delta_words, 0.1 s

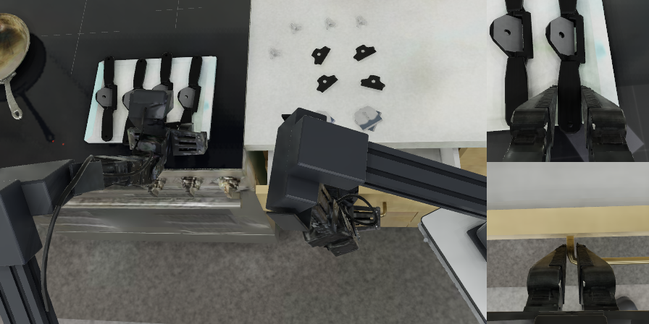R 49 946 251, 4 86 50, 100 -1 -6, 10. L -254 824 409, 10 69 72, 99 0 -13, 24. Camera 850, -15 92 36, 99 16 0

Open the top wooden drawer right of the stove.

R left 5 up 1 near 45 ccw 1 close 10 L right 2 up 11 near 2 ccw 1 close 12
